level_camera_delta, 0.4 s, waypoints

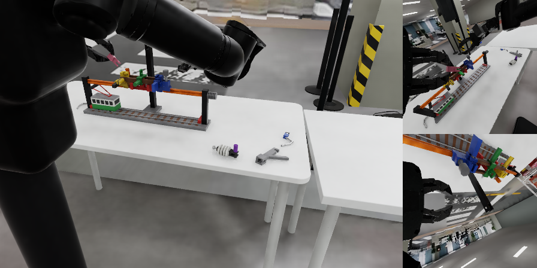R -79 329 1165, -38 39 84, 25 -83 50, 32. L -324 261 1000, 60 66 46, -69 71 -11, 17. Camera 559, 0 50 86, 100 -1 0

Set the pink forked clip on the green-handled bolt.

R492574531485507502501 L464478567524517533483
